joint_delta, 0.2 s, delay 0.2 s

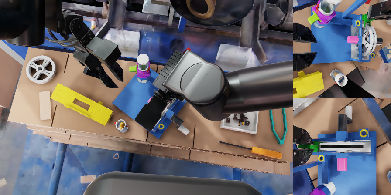R joints 84 -158 -61 -120 10 41 68, 371 -34 43, 20 -12 -97, 48 88 -1, 9. L joints 69 136 35 -98 40 -9 -44, 371 153 38, -23 -41 -88, -88 48 0, 20. Camera 148 24 773, 25 4 -97, 16 -99 0

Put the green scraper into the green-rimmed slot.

R517519480522499453504491 L500500500500500500500499
